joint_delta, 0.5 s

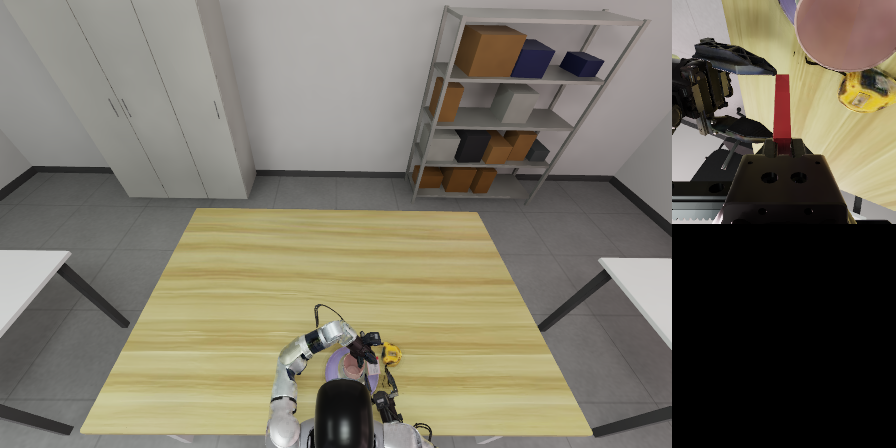R joints 20 -59 49 -32 -5 -16 -50, 202 -121 154, 97 24 7, -20 90 -38, 65. L joints -84 17 -50 14 -64 74 -36, 234 -114 187, -22 -66 -72, 93 7 -35, 9. Camera -99 28 1144, 71 -1 -71, 1 -100 2

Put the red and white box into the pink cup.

R570458506522444423443501 L501519495475502490489491
